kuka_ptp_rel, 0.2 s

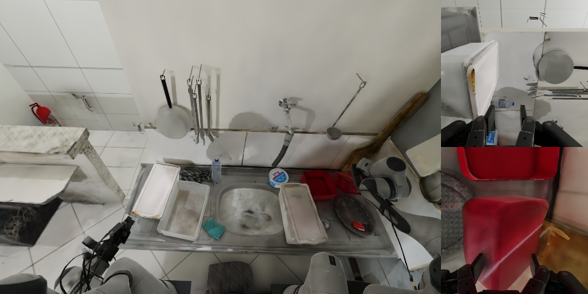R joints 79 -70 -102 -104 -85 125 -87, 573 -750 148, 34 -18 -92, 94 4 34, 69. L joints -31 -25 120 -163 -61 106 76, 284 475 197, 92 -40 1, -1 0 100, 40. Camera -75 52 1162, 65 1 -76, 2 -100 1

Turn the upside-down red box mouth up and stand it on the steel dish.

R: PTP_REL {A1 1.43, A2 0.28, A3 0.13, A4 1.58, A5 0.77, A6 -1.38, A7 -0.30}
R: GRIP(68.3)
L: GRIP(40.3)
